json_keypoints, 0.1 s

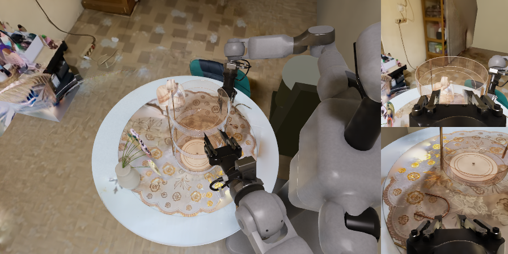R 362 -297 51, -4 73 -68, 100 6 0, 25. L 377 32 433, 49 -79 -38, -85 -52 0, 41. Camera 344 426 1140, 12 -49 -86, -97 -24 0
{"right": {"points": [366.9, -384.7, 132.8, 339.4, -298.0, 51.3, 384.3, -295.5, 51.2]}, "left": {"points": [318.6, 126.9, 478.7, 351.0, 16.5, 433.1, 402.7, 48.4, 433.1]}}

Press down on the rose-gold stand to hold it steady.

{"right": {"points": [367.0, -385.8, 132.5, 340.1, -299.0, 51.0, 384.4, -296.6, 51.0]}, "left": {"points": [311.7, 117.4, 479.7, 345.3, 7.0, 435.1, 396.3, 39.0, 435.0]}}
